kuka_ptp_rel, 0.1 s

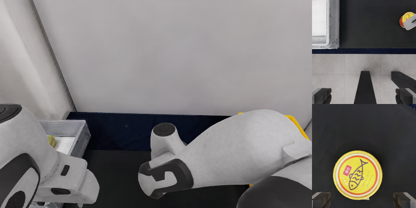R joints 15 34 11 -116 -11 149 45, 537 6 58, -1 0 -100, 54 -84 0, 75. L joints 0 -38 0 -158 1 120 45, 331 251 308, 0 1 -100, 0 -100 -1, 78. Camera 149 10 762, 77 4 -64, 4 -100 -1

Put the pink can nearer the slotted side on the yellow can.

R: PTP_REL {A1 -1.84, A2 -0.84, A3 0.37, A4 -0.53, A5 0.51, A6 -0.12, A7 -3.41}
R: GRIP(78.0)
